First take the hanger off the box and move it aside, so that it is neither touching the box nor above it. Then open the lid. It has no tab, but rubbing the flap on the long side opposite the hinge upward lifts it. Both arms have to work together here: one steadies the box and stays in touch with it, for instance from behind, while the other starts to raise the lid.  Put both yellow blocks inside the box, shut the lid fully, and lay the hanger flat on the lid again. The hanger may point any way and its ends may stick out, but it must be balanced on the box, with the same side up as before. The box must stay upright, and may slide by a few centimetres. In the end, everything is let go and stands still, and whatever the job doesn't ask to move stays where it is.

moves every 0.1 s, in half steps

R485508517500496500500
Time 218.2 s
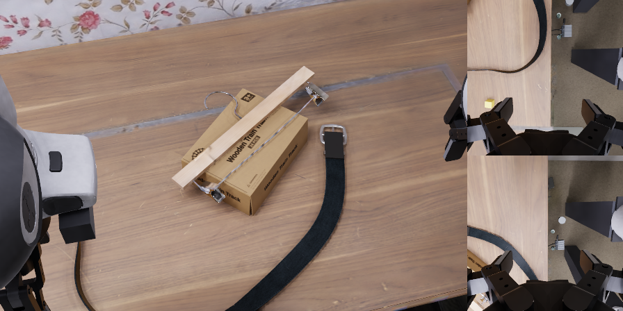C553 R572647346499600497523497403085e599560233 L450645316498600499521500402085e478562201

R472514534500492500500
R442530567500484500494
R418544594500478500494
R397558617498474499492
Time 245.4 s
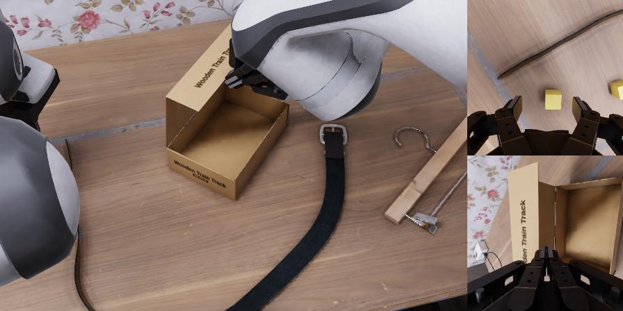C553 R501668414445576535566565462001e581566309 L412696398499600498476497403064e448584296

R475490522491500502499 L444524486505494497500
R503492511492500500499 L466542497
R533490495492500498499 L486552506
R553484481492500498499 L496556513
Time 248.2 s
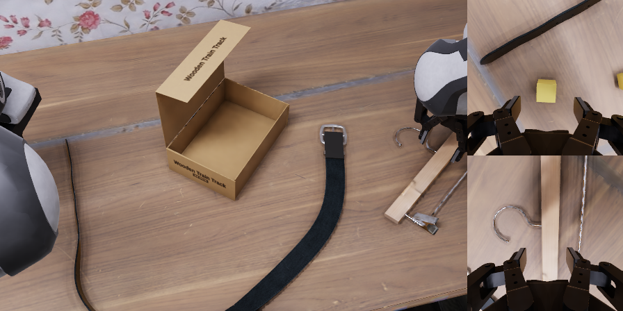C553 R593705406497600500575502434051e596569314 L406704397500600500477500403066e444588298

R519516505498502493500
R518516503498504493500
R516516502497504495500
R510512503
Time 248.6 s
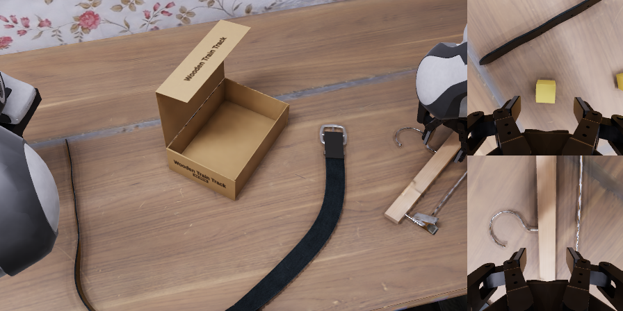C553 R595706406499600500574500433051e596570315 L406704397501600500477500403066e444588298

R504508501
hold
hold
R498496499
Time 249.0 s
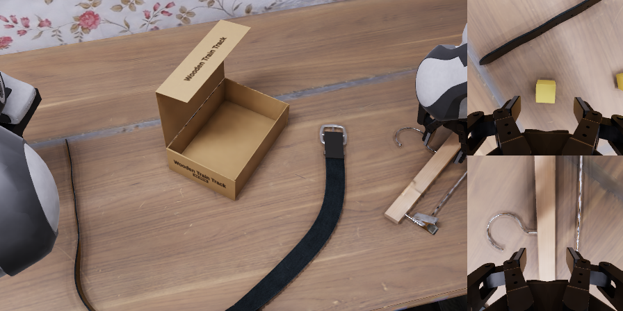C553 R595707407500600500574500433051e596571316 L406704397501600500477500403066e444587298

R499496498
R501496498
R501498496
R501498496
R501498496
R501498496
R499498496
R499498496
R499498496
R501498498
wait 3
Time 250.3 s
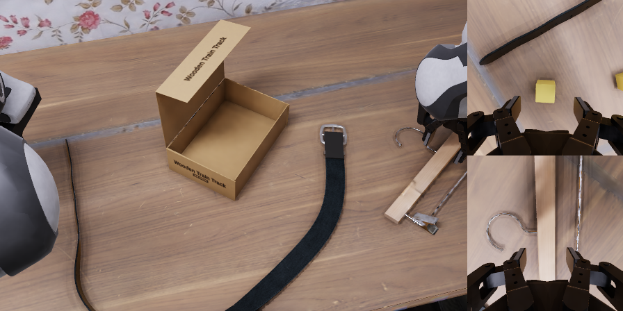C553 R595707407500600499574499433051e596571316 L406704397501600500477500403066e444587298

L499518502
L499534504500504500500
L498544506
L497550512
L494552515
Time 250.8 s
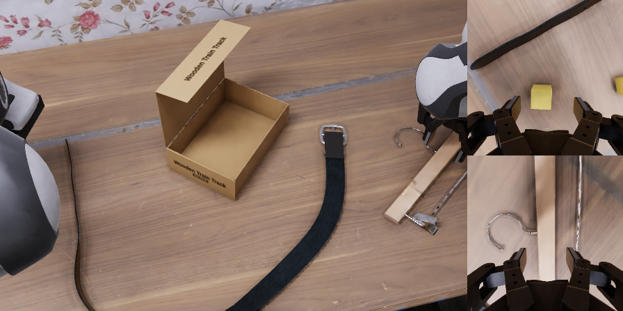C553 R595707407500600499574499433051e596570316 L407708395501600498477498403066e444588298

L493552519503504503500
L490548520505504504500
L490544520505504504500
L488534520505504504500
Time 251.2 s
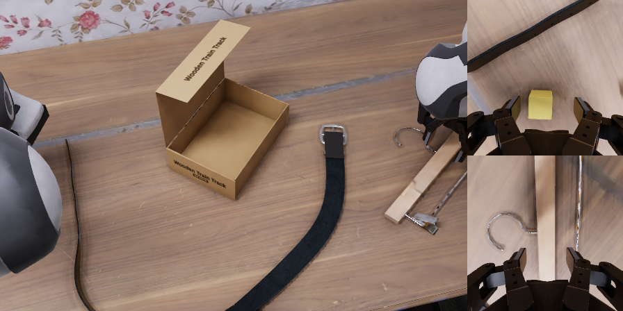C553 R595707407500600499574499433051e596570316 L408713395502600498477498403066e443591300

L488524520503504503500
L488516520503504503460
L488512522505504504460
L488512522505504504460
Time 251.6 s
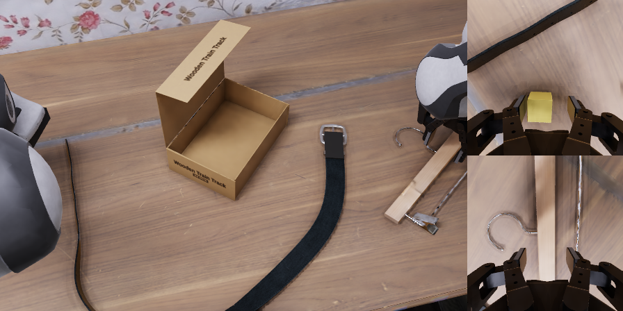C553 R595707407500600499574499433051e596570316 L408714395501600498476498403046e443591300

L488512522505504504460
L489512518503502503460
L490512514501502502469
L493512509499502502473
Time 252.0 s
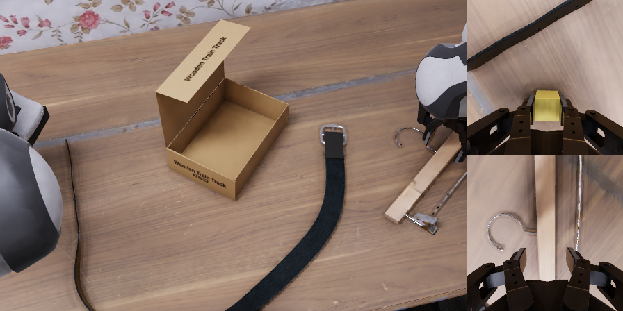C553 R595707407500600499574499433051e596570316 L406714397500600500475500403027e443592301

L495512505499500502473
L498512501500500500473
L499512498
L499512498
L499512496
L499512496
L499512496
L499512496
L499512496
L499512496
L499512496
L499512496
L499512496
L499512496
L499484496
L499458496
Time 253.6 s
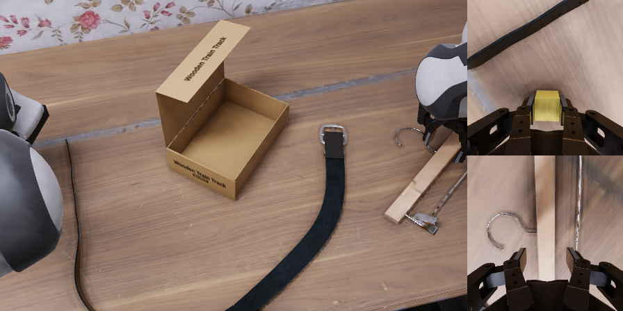C553 R595707406500600499574499433051e596570316 L406714398500600500475500403027e443592301

L508422494
L517390490
L546384475
L572390466496502499490
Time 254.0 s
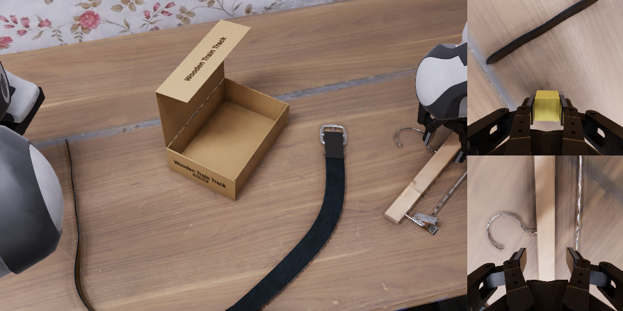C553 R595707406500600499574499433051e596570316 L407703401499600502474502404027e445588299

L614420449496504501490
L647450433496504501490
L671470421495504503490
L681480417499502504490
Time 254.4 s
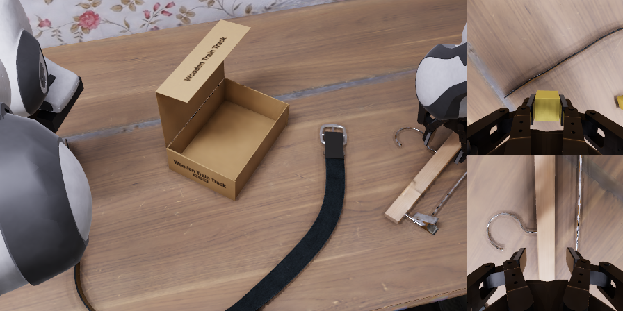C553 R595707406500600499574499433051e596570316 L426697398498600501469501405027e452580294

L682480413500502506490
L676478412500502506490
L672474411500502506490
L668474412503502505490
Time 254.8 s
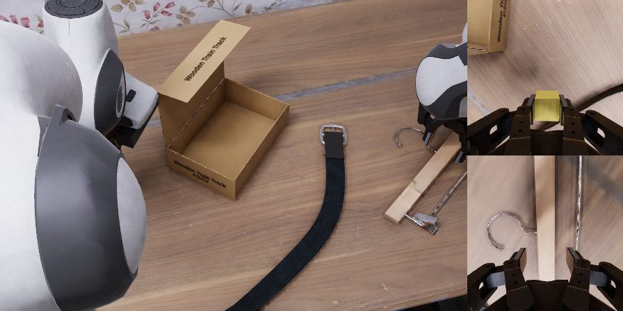C553 R595707406500600499574499433051e596570316 L454697391496600502465500406027e462573289

L665474415503502505490
L663476414503504505490
L660478416502504507490
L659478420502502507490
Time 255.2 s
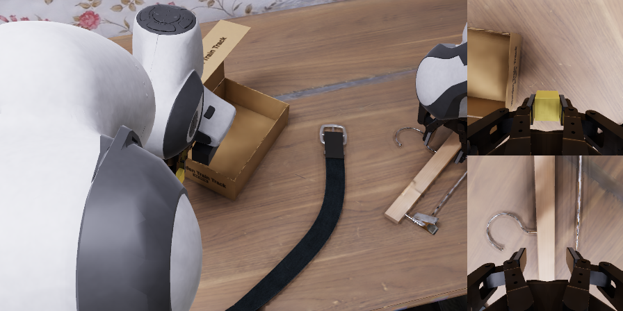C553 R595707406500600499574499433051e596570316 L481696384493600503461500408027e471569284

L653480426502502507490
L647480433502502507490
L624482458502502507490
L603482481502502507490
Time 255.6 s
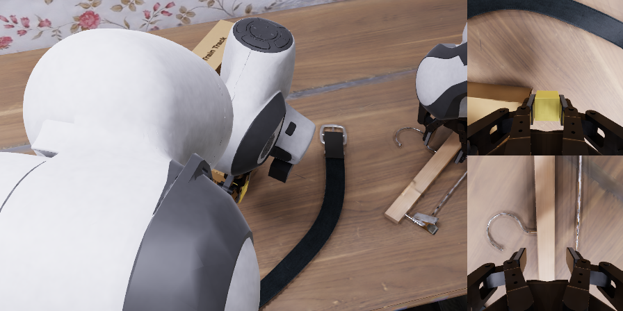C553 R595707406500600499574499433051e596570316 L506695378492599505457501410027e478568282

L568482523502502507490
L546484560500502508490
L518490607498500508490
L502498642498500508490
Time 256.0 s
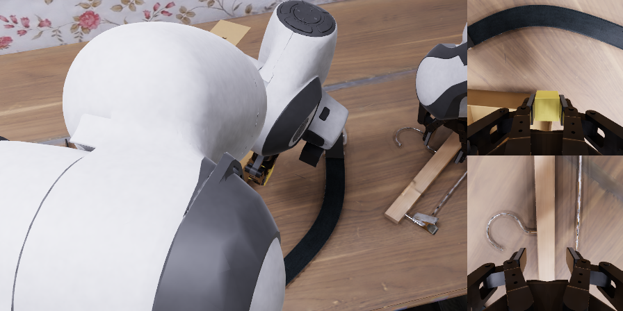C553 R595707406500600499574499433051e596570316 L514691387489599508454503411027e481572287

L493502660498502508490
L490506665498504508490
L490510649496504507490
L492510633496504507490
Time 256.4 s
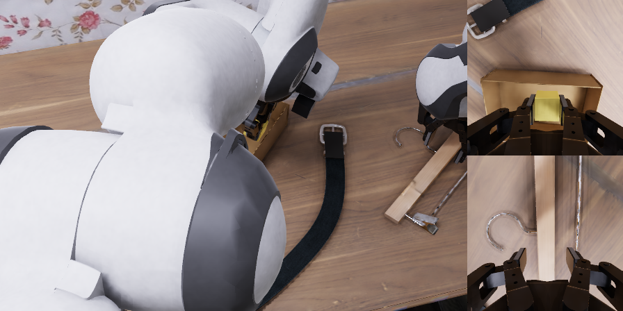C553 R595707406500600499574499433051e596570316 L512692410487599510452502412027e483585299

L495526602496504505490
L495542579
L494558550
L492570529
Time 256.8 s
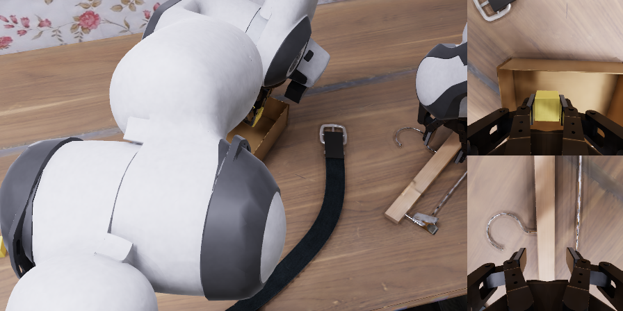C553 R595707406500600499574499433051e596570316 L510700421486599510451501413027e484598308

L492560514
L493544510
L495528511
L497520512
